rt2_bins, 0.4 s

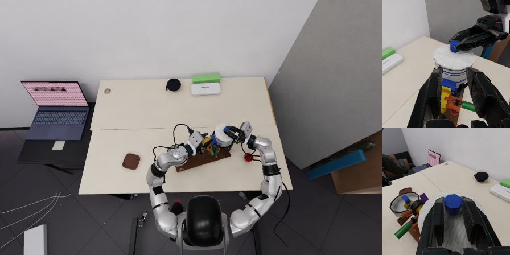R 398 -125 307, 53 83 -15, 83 -55 -7, 22. L 350 -36 328, 56 -79 -26, -81 -58 1, 30. Camera 20 39 1116, 44 0 -90, -2 -100 -1

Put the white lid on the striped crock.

0 128 128 127 124 127 129 223 128 128 128 128 128 128 161
